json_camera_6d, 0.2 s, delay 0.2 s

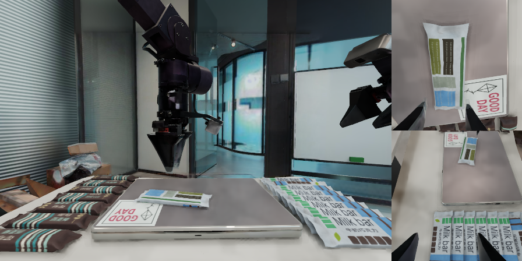R 275 -15 294, -79 62 4, 1 -4 100, 57. L -46 64 355, 0 100 6, -19 6 -98, 39. Camera 181, 0 -100 -5
{"right": {"position": [0.275, -0.015, 0.294], "rotation": [-0.618, -0.786, -0.026, 0.014, -0.045, 0.999], "gripper": 0.057}, "left": {"position": [-0.046, 0.064, 0.355], "rotation": [0.982, 0.017, -0.189, -0.190, 0.062, -0.980], "gripper": 0.039}}

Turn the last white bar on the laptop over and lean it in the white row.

{"right": {"position": [0.275, -0.015, 0.293], "rotation": [-0.618, -0.786, -0.025, 0.015, -0.044, 0.999], "gripper": 0.056}, "left": {"position": [-0.046, 0.094, 0.358], "rotation": [0.982, 0.015, -0.189, -0.190, 0.056, -0.980], "gripper": 0.062}}
